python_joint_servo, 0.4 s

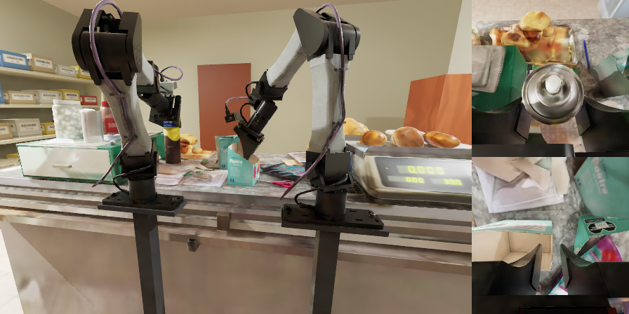R joints 31 95 65 -38 -27 -48, 272 -6 78, 5 56 -83, 100 -10 -1, 31. L joints 21 57 39 -7 19 9, 322 300 182, 91 0 -41, 0 -100 0, 61. Camera -476 -106 243, 96 18 -22, 18 -98 0
right.servo_j([0.534, 1.656, 1.127, -0.671, -0.478, -0.843])
right.gripper.move(0.031)
left.servo_j([0.373, 0.999, 0.679, -0.131, 0.340, 0.162])
left.gripper.move(0.061)

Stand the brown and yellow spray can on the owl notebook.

right.servo_j([0.534, 1.656, 1.124, -0.671, -0.478, -0.843])
right.gripper.move(0.030)
left.servo_j([0.371, 1.004, 0.675, -0.134, 0.335, 0.164])
left.gripper.move(0.026)
